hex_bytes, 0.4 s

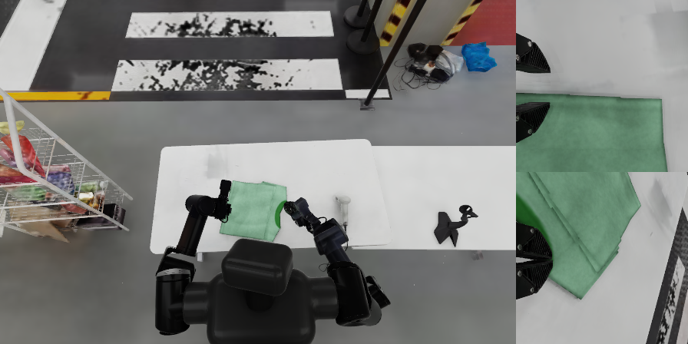R 131 1358 423, -45 65 62, 81 0 59, 0. L -196 1363 406, -9 96 25, 98 13 -15, 35. Camera 1405, -1 91 41, 100 1 0

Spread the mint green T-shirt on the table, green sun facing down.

800800800800800800FFF85285F8168747B9887A4F
